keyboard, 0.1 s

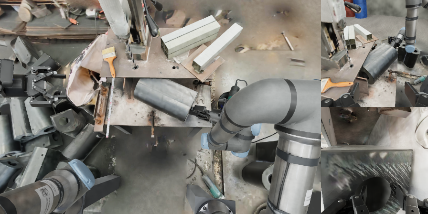R 113 829 245, -86 37 36, 34 93 -15, 56. L -371 527 253, 84 50 19, 22 1 -98, 82. Camera 893, -5 95 31, 100 5 0

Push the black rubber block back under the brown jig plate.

R> a1 w1 L> x1
